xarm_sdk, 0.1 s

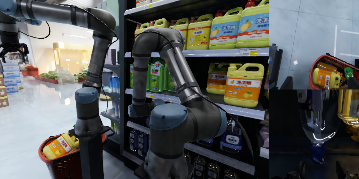R 596 -16 215, 98 -6 20, 6 100 0, 54. L -184 667 530, 7 36 -93, 99 10 12, 88. Camera -396 -396 538, 77 60 -21, 61 -79 0
right.set_servo_cartesian([596.2, -15.6, 214.9, -0.6, 78.4, -3.9])
right.set_gripper_position(524)
left.set_servo_cartesian([-184.1, 667.2, 530.4, 172.9, -20.2, 98.2])
left.set_gripper_position(850)

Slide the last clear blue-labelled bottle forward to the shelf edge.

right.set_servo_cartesian([608.4, -17.8, 214.8, -1.6, 78.5, -4.9])
right.set_gripper_position(523)
left.set_servo_cartesian([-184.0, 667.1, 530.2, 172.8, -20.2, 98.2])
